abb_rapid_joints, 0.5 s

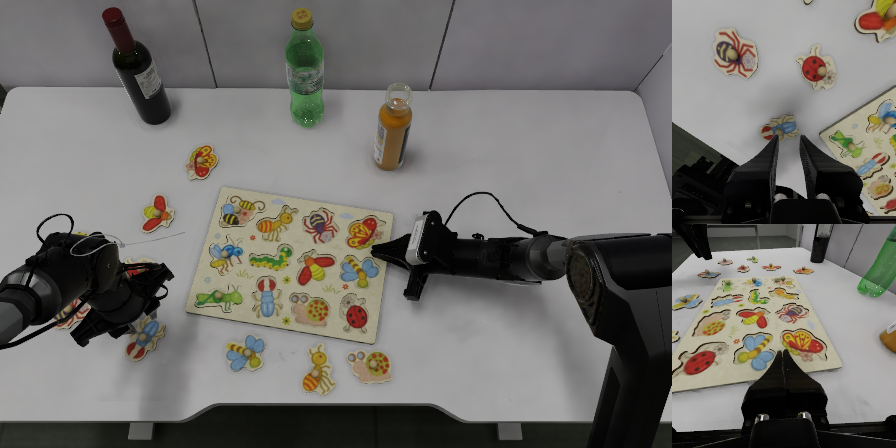R joints 8 130 -53 -78 -54 20, 361 -77 17, 23 85 -46, 96 -27 0, 0. L joints -10 89 -40 1 44 -51, 233 277 58, 0 1 -100, 69 -73 -1, 26. Camera 9 -3 847, 44 0 -90, 1 -100 1
T_ROB_R: MoveAbsJ [7.7,129.6,-52.7,-77.8,-54.4,20.1], vmax, fine, tool0;
T_ROB_R: g_MoveTo 0.0;
T_ROB_L: MoveAbsJ [-9.7,89.3,-40.4,1.2,44.3,-51.5], vmax, fine, tool0;
T_ROB_L: g_MoveTo 26.3;

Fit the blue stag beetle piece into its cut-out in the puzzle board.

T_ROB_R: MoveAbsJ [7.5,129.9,-52.6,-78.5,-53.1,20.4], vmax, fine, tool0;
T_ROB_L: MoveAbsJ [-8.3,89.2,-36.6,0.5,41.4,-53.9], vmax, fine, tool0;
T_ROB_L: g_MoveTo 27.3;
